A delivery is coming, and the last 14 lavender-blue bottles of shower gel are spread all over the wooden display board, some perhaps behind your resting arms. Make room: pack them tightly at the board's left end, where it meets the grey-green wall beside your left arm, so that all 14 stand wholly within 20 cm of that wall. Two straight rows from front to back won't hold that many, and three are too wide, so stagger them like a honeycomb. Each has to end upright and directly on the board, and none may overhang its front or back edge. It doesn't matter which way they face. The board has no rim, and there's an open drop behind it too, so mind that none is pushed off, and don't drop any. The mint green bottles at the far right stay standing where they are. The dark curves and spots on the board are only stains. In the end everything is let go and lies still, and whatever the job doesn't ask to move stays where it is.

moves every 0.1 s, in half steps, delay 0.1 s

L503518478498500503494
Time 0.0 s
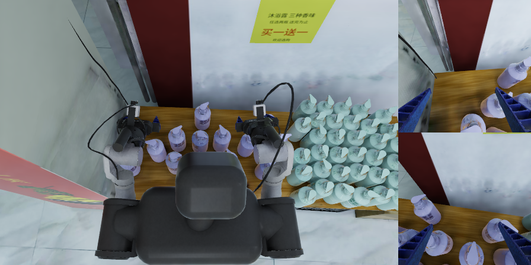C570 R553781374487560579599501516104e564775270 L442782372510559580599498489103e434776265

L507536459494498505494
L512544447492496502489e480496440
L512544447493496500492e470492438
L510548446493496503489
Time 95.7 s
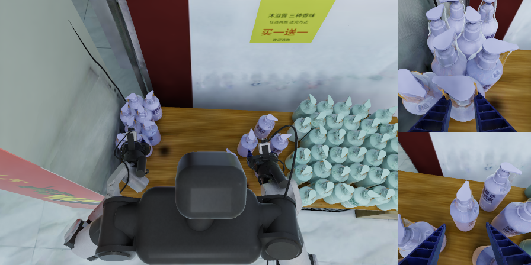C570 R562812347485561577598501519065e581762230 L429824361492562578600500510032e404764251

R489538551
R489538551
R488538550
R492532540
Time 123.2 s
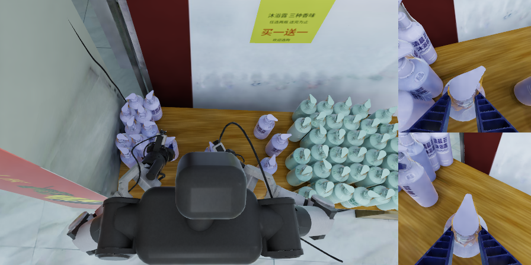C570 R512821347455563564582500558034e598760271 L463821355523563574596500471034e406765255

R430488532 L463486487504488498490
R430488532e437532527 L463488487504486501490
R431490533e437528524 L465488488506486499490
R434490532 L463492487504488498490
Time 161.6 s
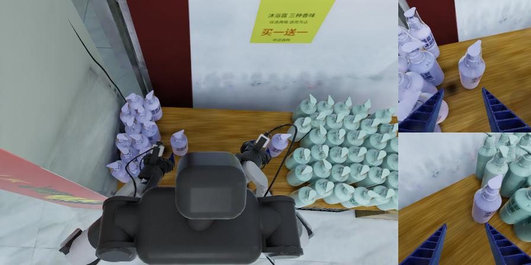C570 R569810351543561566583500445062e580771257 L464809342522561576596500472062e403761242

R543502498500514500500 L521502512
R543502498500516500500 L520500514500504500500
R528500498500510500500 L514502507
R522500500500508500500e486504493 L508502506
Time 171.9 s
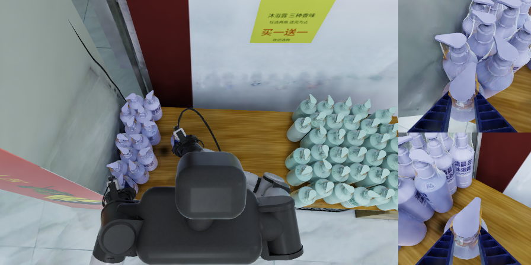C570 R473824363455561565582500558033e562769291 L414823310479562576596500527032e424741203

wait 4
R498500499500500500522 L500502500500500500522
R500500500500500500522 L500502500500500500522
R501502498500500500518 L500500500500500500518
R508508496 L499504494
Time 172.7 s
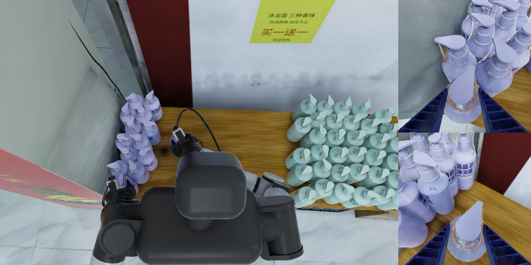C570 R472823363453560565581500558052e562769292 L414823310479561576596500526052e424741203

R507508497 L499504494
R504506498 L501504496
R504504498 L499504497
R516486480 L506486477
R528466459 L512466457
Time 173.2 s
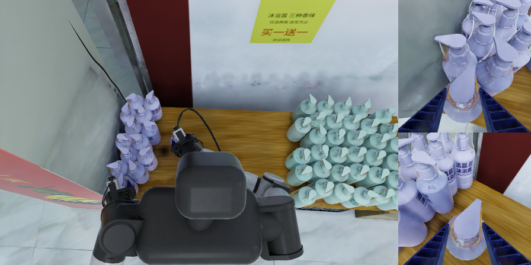C570 R473823363454561565582500558053e563769291 L414822309479562576596500527053e425739202

R529438454499502502500 L517442451500504500500
R531420458501504503500 L516428453500510500500
R543436484502504504500 L530444489500514500500
R557464503502504501500 L545468523500516500500
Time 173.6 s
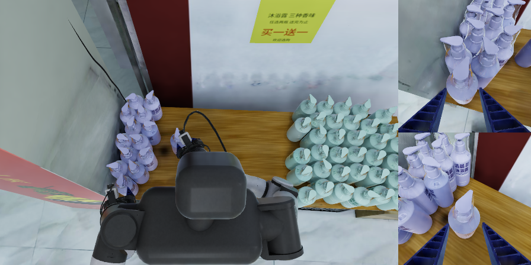C570 R481811354456561565583500556053e571769287 L418811301483562576598500522053e427726196

R567482512501506498500 L554484542501516498500
R564486513500506500500 L554494542501516498500
R564492513500506500500 L554498542501514498500
R563492514502506501500 L553500544500514500500
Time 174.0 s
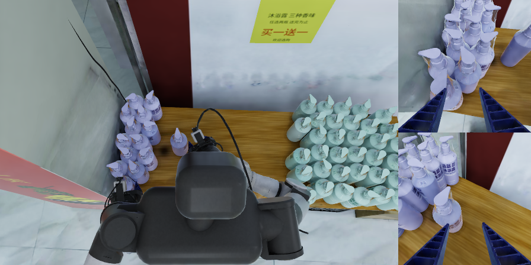C570 R494808356459562567585500552053e582766285 L427809308491562578599500511053e420729199

R563494512501506503505 L553498544502514501505
R564494513502506501505 L553498544503514499505e486550531
R563494514500506500500 L554500542501512498500
R563494514500506500500 L551498542501510498500
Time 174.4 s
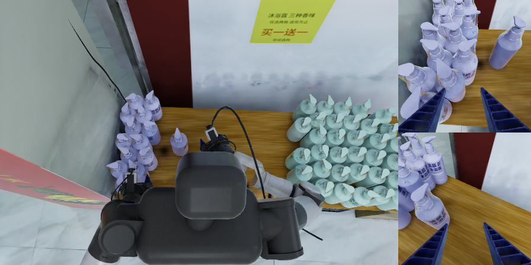C570 R508807359462561569587500549057e592762282 L438809316498562578600501501057e415739206

R565492515502506501500e537480475 L552498541501510498500
R564496513500506500500e537480472 L551498542500512500500
R566496514500506500500 L551500542500510500500
R563494514502506501500 L551500542501510498500
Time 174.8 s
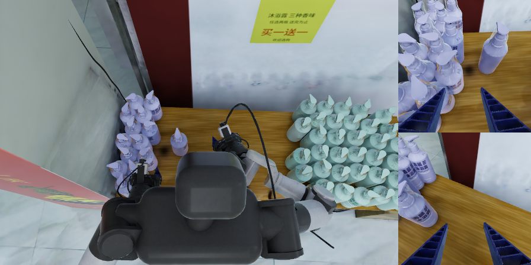C570 R522807362465562570589500545057e600757278 L448809325504562578600501494058e413750215

R566494514502506501500 L553502539501508498500
R564494513500506500500 L549502541500508500500
R566494514500506500505 L552502541500508500505
R563496514500506500505 L549500541502506501505
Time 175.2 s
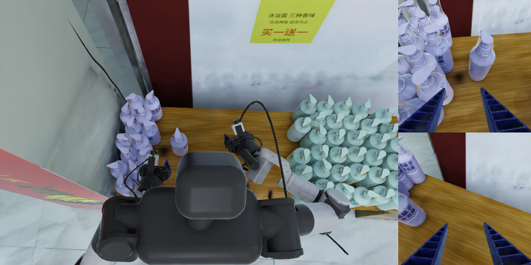C570 R535806364467561572591500541058e607750275 L458809333509562578599500488059e416760225

R540498508 L530500523
R533498508 L525500520500504500500
R536498508502502501500 L528502522
R542498510501506498500e511488484 L530500523
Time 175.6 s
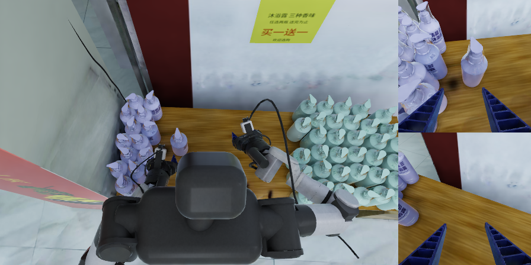C570 R544806366469561573592501539062e612744273 L465809339511562578599500486062e420766232

R525498505 L521502515
R523498506 L516502511
R521498505 L514502512500502500500
R519500504 L514500512
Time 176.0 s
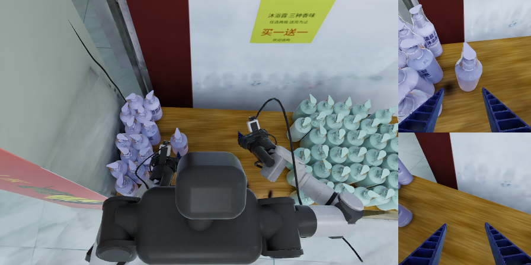C570 R550805367471561573593500537062e613742271 L469809342512562578599500485062e423769236

R514498505502502501500 L512500508
R514498505 L511502505
R512498504 L510502507
R514500505 L510502507
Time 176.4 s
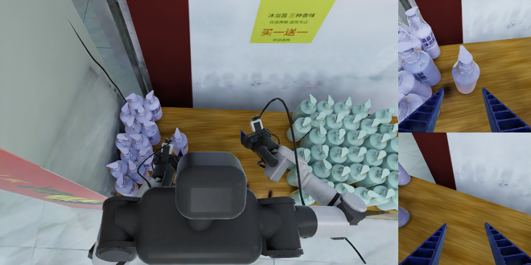C570 R552805368471561574593500536062e615740270 L471809344512561578599500485062e425770238

R512500504 L510500507e494504520
R509498504500502500500 L505500503e488502518
R503498502 L503500502
hold
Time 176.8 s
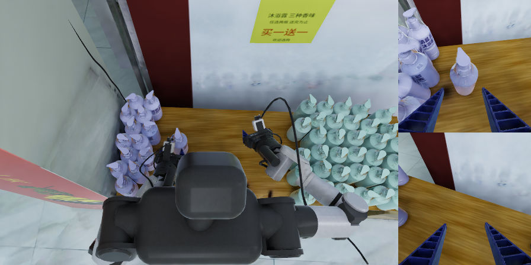C570 R554805368471561574593500536062e615739270 L473809345512561578599500485062e424771241

hold
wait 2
L502516518
L505532538
L505536549
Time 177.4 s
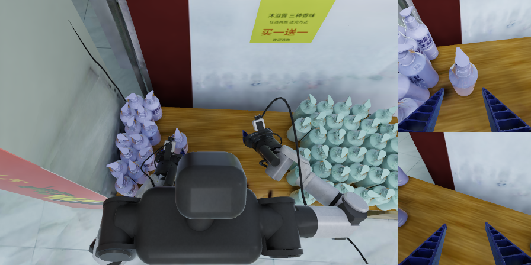C570 R554805368472561574593501535062e615739270 L473812347512562578599500484062e425772243

L505538549
L504538551e498508552
L504538551e496506555
L505532542
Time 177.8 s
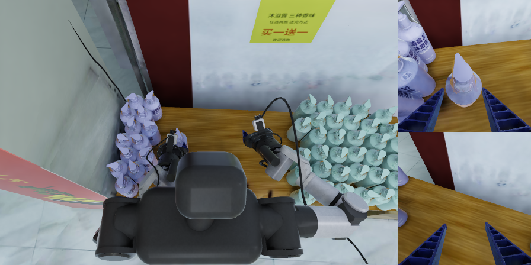C570 R554805368472561574594501535062e615739270 L475821359512562578599500485062e426774253

L506526531
L502512518500502500460
L500502507500502500460
L498498503500500500460
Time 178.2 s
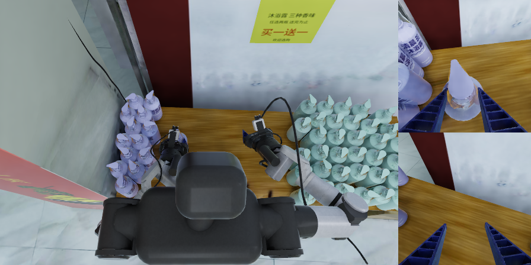C570 R554805368472561574594501535062e615739270 L476824363513562577599500484041e427775258

L499500502500500500467
L499498502500500500468
L499498502500500500468
L496486495
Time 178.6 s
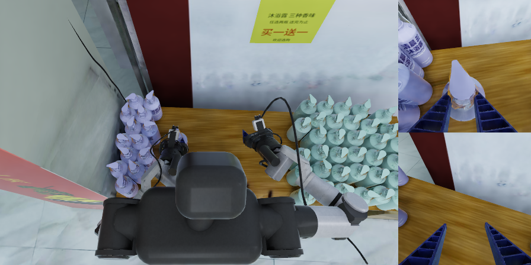C570 R554805368472561574593501535062e615739270 L476824363513562577599500484033e426775258

L495472489
L490468469
L489466453
L482482441
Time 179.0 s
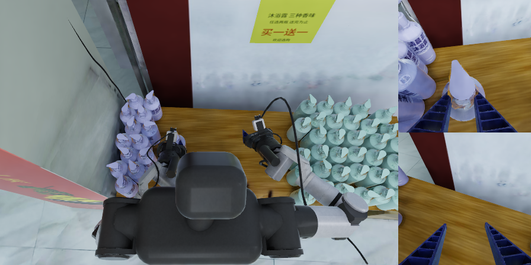C570 R554805368472561574593501535062e615739270 L472821356512563577599500484033e423773252

L481486443
L481488443
L479486442
L477488442504500498490
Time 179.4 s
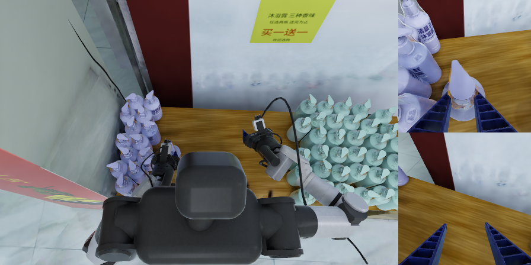C570 R554805368472561574593501535062e615739270 L467821344512563576599501484033e418769241

L474488446
L473488447504498498490
L469488450503496499490
L465488449503494499490
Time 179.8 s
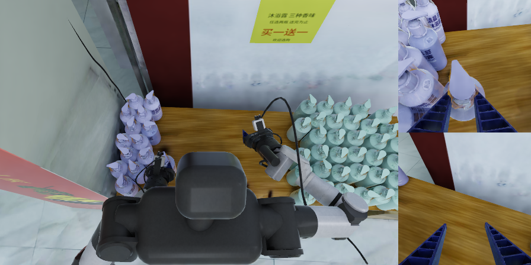C570 R554805368472561574593501535062e615739270 L460821330510563577599501486033e414760226

L464488451504492498490
L461490454501490498490
L460490456501488498490
L475490476503494499490
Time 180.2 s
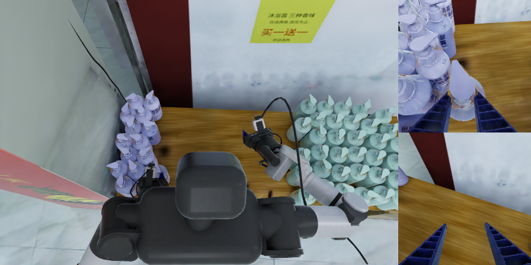C570 R554805368472561574593501535062e615739270 L452820321506563577600500493033e415752216

L478494482503492499490
L475492483504490498490
L473498479503490499490
L482498488503494499490
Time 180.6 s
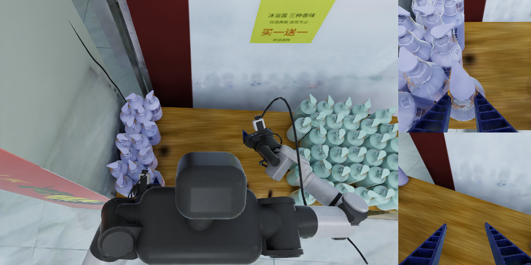C570 R554805368472561574594501535062e615739270 L446821314500563578600500500033e418746209

L486496493503494499490
L487496494503492499490
L489496495503492499490
L489496498
